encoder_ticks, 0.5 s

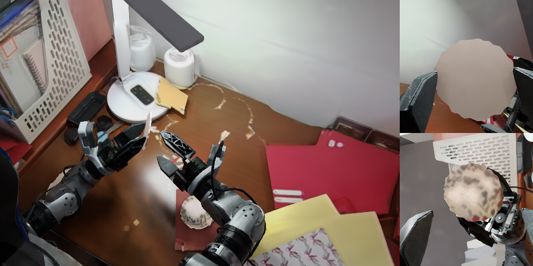R joints -47 -13 -13 50 86 81 20, 333 10 152, 29 95 11, -12 15 -98, 81. L joints -14 12 -9 14 -51 -15 -44, 343 66 153, 72 -52 46, -69 -55 47, 67. Camera 19 -239 759, 51 27 -82, 47 -88 0
1508,1903,1899,2622,3023,2967,2276,81,1894,2182,1950,2210,1467,1874,1552,67

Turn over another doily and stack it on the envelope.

1461,1891,1957,2714,2944,2955,2455,82,1889,2179,1946,2204,1459,1864,1550,54
